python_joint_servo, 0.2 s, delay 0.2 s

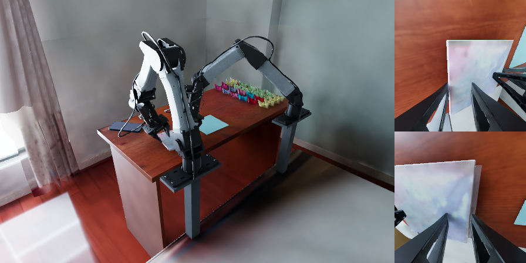R joints 55 139 102 -41 -10 65, 265 116 34, -2 27 -96, -16 -95 -26, 40. L joints -2 111 56 -39 22 5, 287 237 47, -8 -37 -93, -9 -92 38, 41. Camera -544 744 657, 66 -55 -52, -64 -76 0
right.servo_j([0.955, 2.422, 1.774, -0.711, -0.180, 1.132])
right.gripper.move(0.040)
left.servo_j([-0.032, 1.937, 0.983, -0.689, 0.385, 0.086])
left.gripper.move(0.041)

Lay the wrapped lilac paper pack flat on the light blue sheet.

right.servo_j([0.872, 2.226, 1.541, -0.532, -0.289, 1.012])
left.servo_j([-0.211, 1.909, 0.993, -0.546, 0.468, -0.178])
left.gripper.move(0.040)
